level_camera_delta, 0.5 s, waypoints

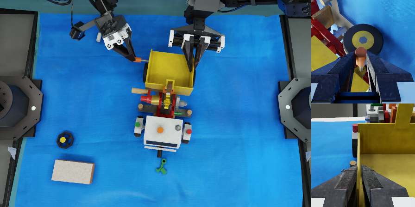R 110 549 232, -12 10 -99, -99 -1 12, 3. L -68 589 281, 42 63 -65, 5 71 71, 12. Camera 657, 1 97 23, 100 -1 0

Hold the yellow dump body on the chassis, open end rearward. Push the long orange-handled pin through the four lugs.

R500500500500500500497 L512500498501500500488
